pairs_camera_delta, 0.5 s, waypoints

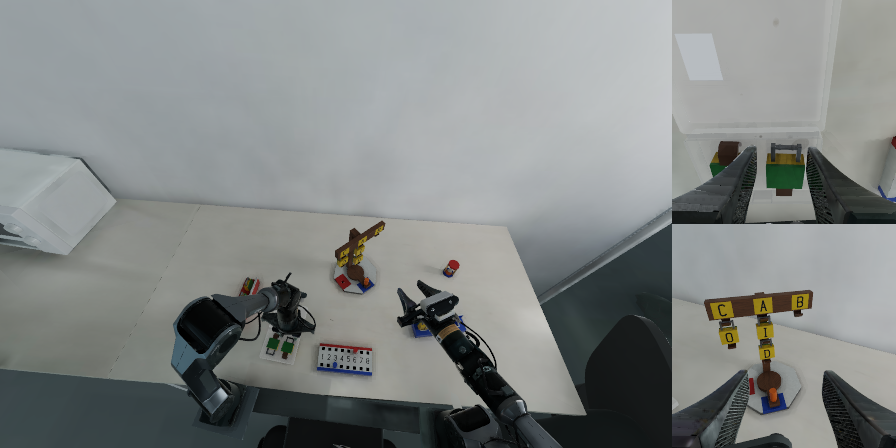R 202 175 715, -38 -55 74, 92 -28 27, 57. L -148 350 846, -7 75 66, 97 19 -11, 41. Camera 917, 2 -63 -78

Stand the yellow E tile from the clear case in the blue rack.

R: grip=+1 | L: position x=-1 y=+14 z=+11 rotation rx=-0.5 ry=+0.2 rz=+0.3 grip=-1
